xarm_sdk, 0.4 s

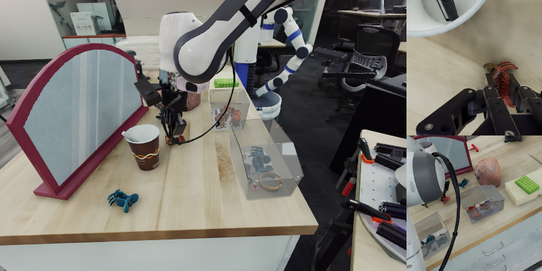R 658 250 24, 6 12 -99, 88 -47 -1, 21. Camera 271 629 393, 48 -67 -56, -82 -57 -1
arm.set_servo_cartesian([657.5, 250.0, 24.4, -179.6, -7.9, 61.7])
arm.set_gripper_position(200)

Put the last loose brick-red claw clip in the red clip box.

arm.set_servo_cartesian([654.1, 240.2, 63.1, -179.7, -7.5, 63.0])
arm.set_gripper_position(2)
